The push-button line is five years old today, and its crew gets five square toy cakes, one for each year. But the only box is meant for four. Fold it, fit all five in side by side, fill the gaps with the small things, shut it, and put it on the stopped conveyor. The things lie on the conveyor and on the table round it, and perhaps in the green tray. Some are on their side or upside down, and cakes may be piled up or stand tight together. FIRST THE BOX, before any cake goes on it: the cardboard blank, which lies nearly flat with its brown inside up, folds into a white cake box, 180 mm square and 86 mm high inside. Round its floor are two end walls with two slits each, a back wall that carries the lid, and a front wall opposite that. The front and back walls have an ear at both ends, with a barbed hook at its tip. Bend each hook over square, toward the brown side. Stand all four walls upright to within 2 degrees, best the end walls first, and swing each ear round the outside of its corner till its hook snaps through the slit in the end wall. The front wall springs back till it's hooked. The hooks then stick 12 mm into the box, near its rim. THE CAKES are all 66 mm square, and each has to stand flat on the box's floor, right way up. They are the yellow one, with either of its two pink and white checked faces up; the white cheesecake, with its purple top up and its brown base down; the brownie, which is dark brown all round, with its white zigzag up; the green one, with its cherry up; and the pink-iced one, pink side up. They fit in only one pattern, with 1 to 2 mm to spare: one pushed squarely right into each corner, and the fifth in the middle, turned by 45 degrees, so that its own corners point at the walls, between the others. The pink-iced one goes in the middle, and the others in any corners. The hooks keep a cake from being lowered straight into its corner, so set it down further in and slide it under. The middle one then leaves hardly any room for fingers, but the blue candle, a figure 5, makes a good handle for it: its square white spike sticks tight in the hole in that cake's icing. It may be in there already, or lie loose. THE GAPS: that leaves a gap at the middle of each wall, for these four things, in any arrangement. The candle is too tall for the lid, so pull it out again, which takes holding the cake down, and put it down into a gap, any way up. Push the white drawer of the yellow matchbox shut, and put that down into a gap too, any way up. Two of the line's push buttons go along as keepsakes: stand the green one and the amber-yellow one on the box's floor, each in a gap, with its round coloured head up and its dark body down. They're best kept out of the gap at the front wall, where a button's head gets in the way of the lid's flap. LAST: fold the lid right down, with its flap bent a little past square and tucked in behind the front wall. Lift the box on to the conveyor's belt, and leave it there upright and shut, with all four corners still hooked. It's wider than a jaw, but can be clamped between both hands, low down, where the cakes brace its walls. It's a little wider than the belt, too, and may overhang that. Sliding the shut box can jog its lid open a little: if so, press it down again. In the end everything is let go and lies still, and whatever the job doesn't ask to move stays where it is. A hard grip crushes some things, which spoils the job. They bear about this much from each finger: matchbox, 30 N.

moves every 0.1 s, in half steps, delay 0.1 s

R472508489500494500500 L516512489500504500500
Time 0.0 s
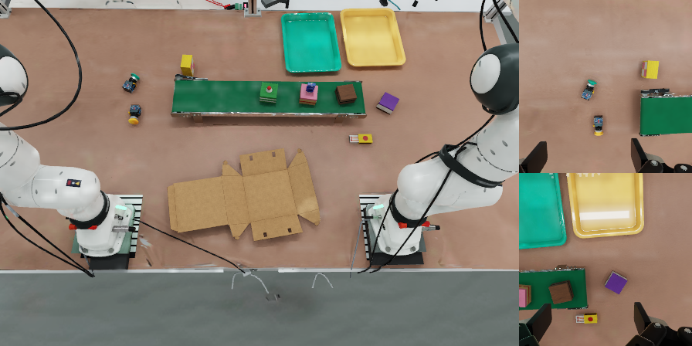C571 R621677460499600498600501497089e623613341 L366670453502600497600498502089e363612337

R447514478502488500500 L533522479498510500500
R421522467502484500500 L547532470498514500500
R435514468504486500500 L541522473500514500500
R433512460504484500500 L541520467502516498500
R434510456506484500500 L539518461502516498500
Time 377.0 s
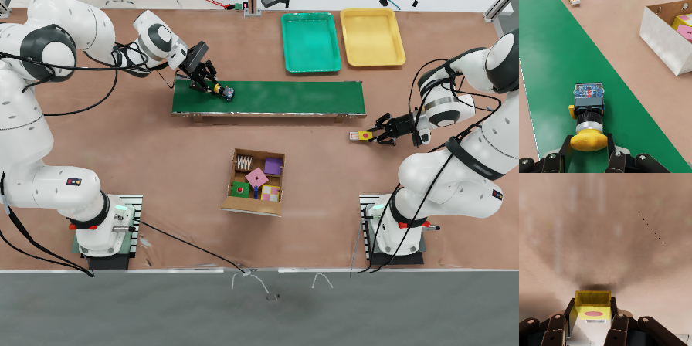C571 R610775391429570501500501400038e638618350 L455757431564571471458500409040e370634368

R503480480 L496464500
R501490476 L494478498
R501498476 L494488494496496502490
R501500476496496500500 L494490494496496502490
R503502478 L496490494496496502490
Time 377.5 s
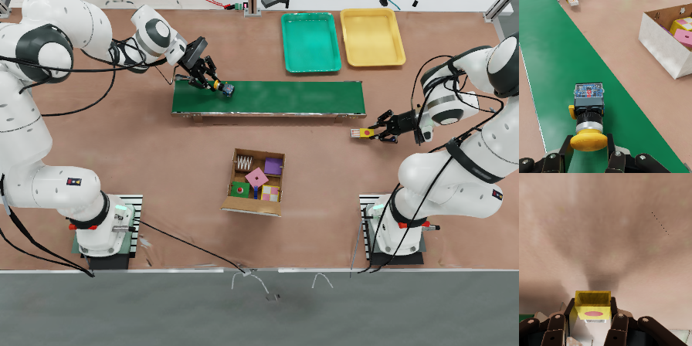C571 R610772390429570501500501400038e636616347 L455754432564571471458501409040e370632366

R503500484 L496490494
R502500490 L496492494
R500498496 L496494496
L498498496
hold
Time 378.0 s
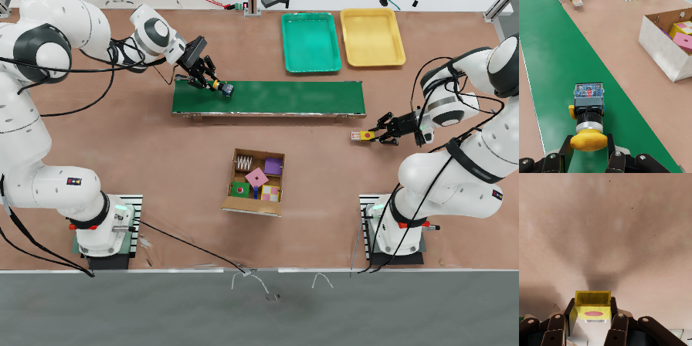C571 R610773388429570499501500400038e636616347 L454753431564571471459500409040e370632365

hold
hold
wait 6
R500474500 L511478472501498516490
R500446500 L520454443505496532490
R495426520502500492500 L523442421508496544490
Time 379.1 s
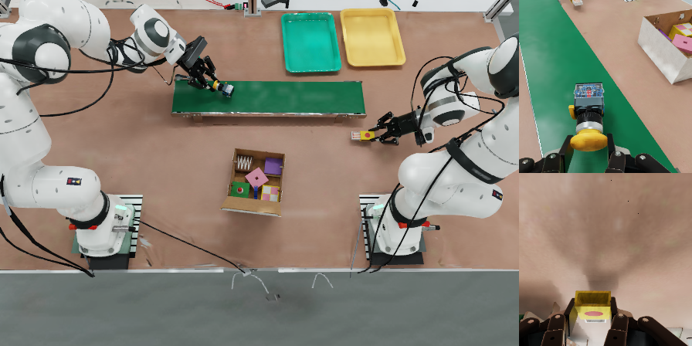C571 R610770388429570498501499400038e635615344 L456751428563572471461497408040e371629361

R493416540506500486500 L521438409512498550490
R488426544507498484500 L509448420514500545490
R476436553507496480500 L498464432515500541490
R470448561507496478500 L490480444515498539490
R467456573507496474500 L492486448513498538490
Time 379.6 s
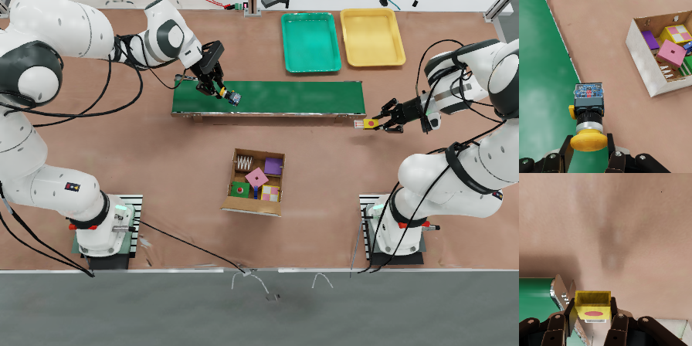C571 R608757396435576500501502400039e628610331 L462740412543587474464491407040e377619347

R476470563507496478500 L493492464511498530490
R475470573509496476500 L499490464513498530490
R475468581509496472500 L499488460513498532490
R471464593511496468500 L504486454515498537490
R460458601511494464500 L508480440515498541490
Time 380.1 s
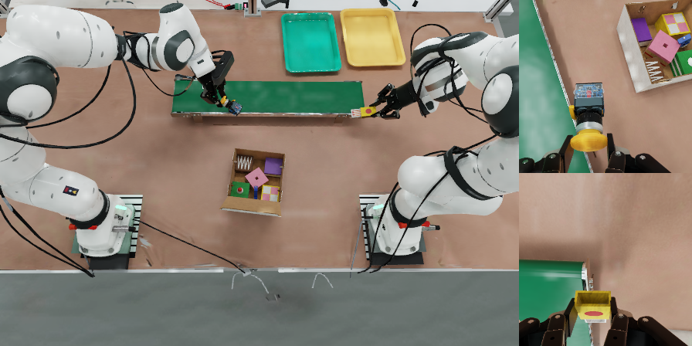C571 R605751407449586502504505400039e622608325 L464739402526594479468487406040e379615338

R452456600513492460500 L510476430515498543490
R455464584511494468500 L506476444513500536490
R453466580513494466500 L508476442515500539490
R455468580513494464500 L510478440517498543490
R460474569511494472500 L512480456515498535490
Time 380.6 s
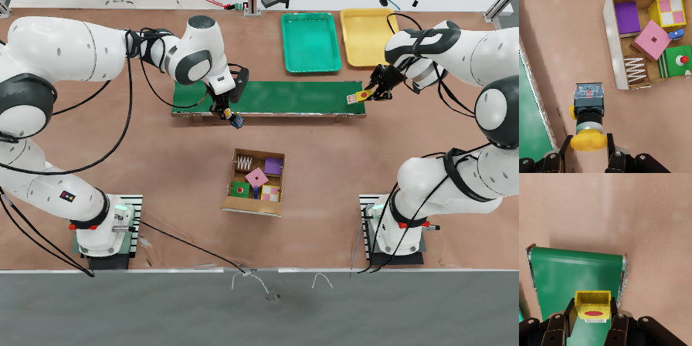C571 R601744420473596505510508401039e618608323 L466736388502599484474486404040e382614332

R450474570511494470500 L522478451515498537490
R447476572511492468500 L522480449517498539490
R452484564509494474500 L519484465515500533490
R442486566509494474500 L530488457515500535490
R442492568507492472500 L534496453515500539490
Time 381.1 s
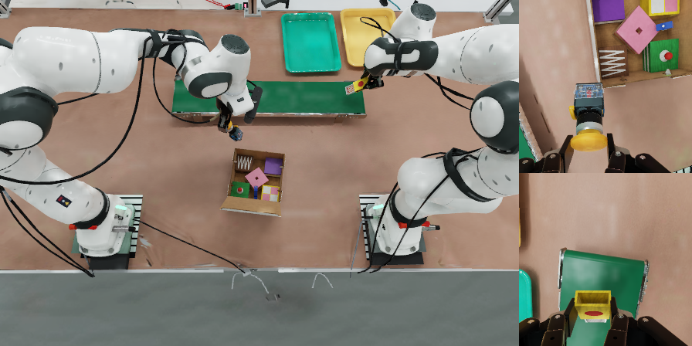C571 R596738428498599511515511402039e616609324 L468731374481598491480488403040e387614329

R446498560505494478500 L533502467513500532490
R440498558503492478500 L543508459513498534490
R440498558501492472500 L546510454515498539490
R444500550501492478500 L539510469513498534490
R434502548499492478500 L545514462515500537490
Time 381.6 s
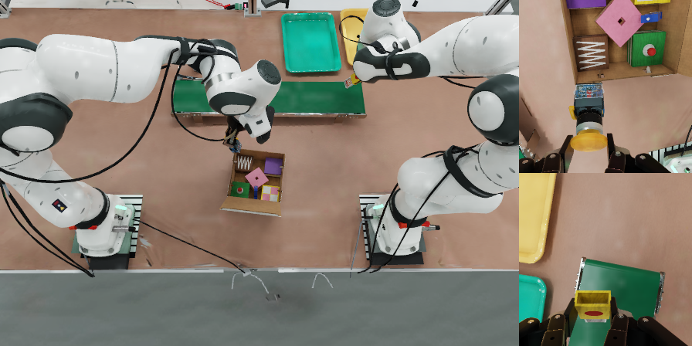C571 R592735435521596516521512403039e616610330 L471730361460592497485490402040e395618330

R432506544499492472500 L548520456517498539490
R437508538499494478500 L543520469515500533490
R429514532499494478500 L547530462517500535490
R431520528497492474500 L546536458519500537490
R437522524497492478500 L541534467517498533490
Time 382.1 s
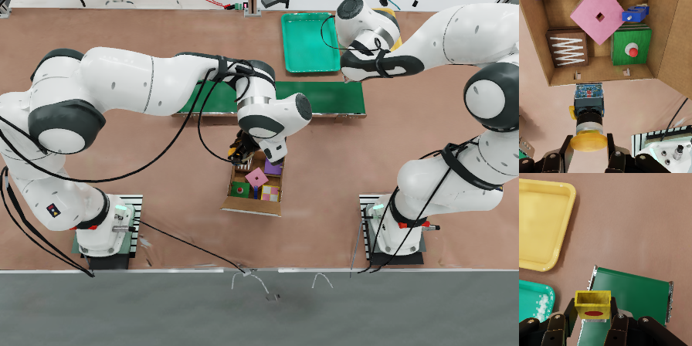C571 R589732439542589520526509404039e615613339 L474731348441581502488493401040e408628332

R434532512495492474500 L541550473517500529490
R436540502495492468500 L537560483515500527490
R442540500495494476500 L528550499513500518490
R442550488495494478500 L522550513512500512490
R451552484495494478500 L515546523510502506490
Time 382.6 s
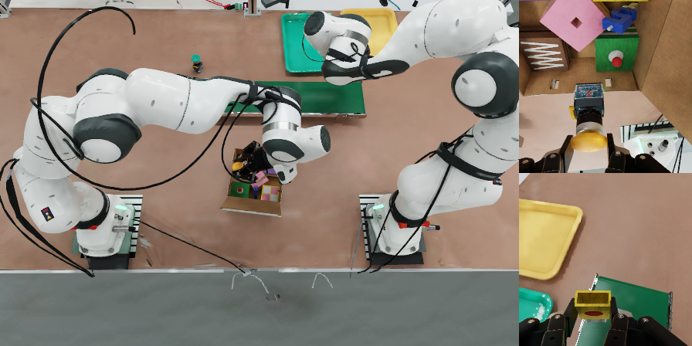C571 R584734438559577522530505405039e612617348 L478739340430572504491496401040e420638332

R459552481495494478500 L511540526510502504490
R459550483493496484500 L509534526510504502490
R460544491492496492500 L511534522510504500490
R464538499492498498500 L513536520510504500490
R468532503492498502500 L511540520510504500490
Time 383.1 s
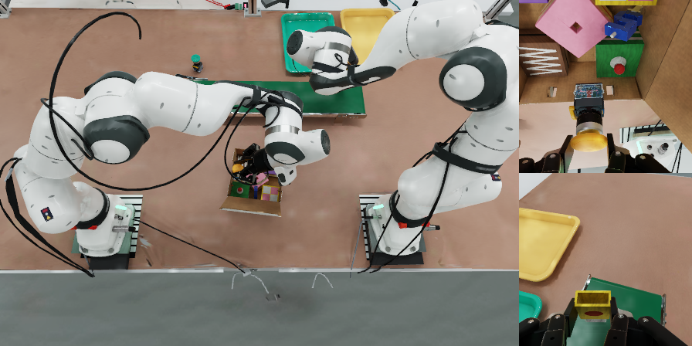C571 R582737435568569524531502405039e609620353 L477742341429571503492496400040e422641333

R470530503492498502500 L509542522510506500490
R468530503492496504500 L509544522508506500490
R466530501492496504500 L507544520508506500490
R470530501492496504500 L507538520510506500490
R480524501492498502500 L509532520510506500490
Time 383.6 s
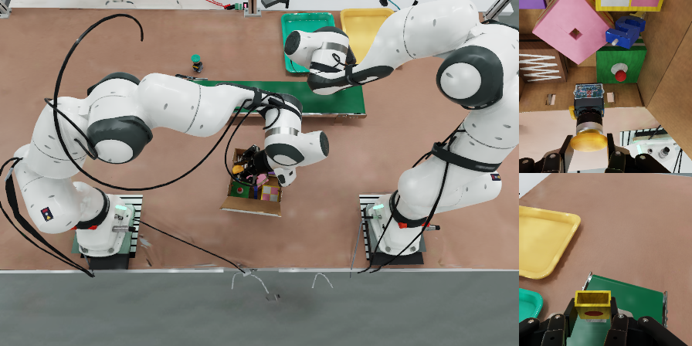C571 R580739435568570523532501405039e608622355 L477746341429570503492496400040e423643334

R490514502 L509526520510506500490
R498504500 L509522520510506500490
R502496498 L511522520510506500490
R504492496 L511522520510506500490
R502492496 L510520514508504500490
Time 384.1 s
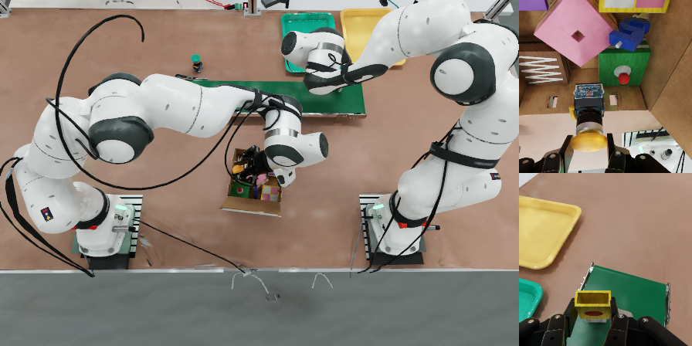C571 R578742436567571522532499405039e607624358 L477747342429570505490498400040e423643334

R502492494 L510514508
R502494494 L508506504
R502494494 L508500504
R502494494 L506496504
R502494494 L502496502
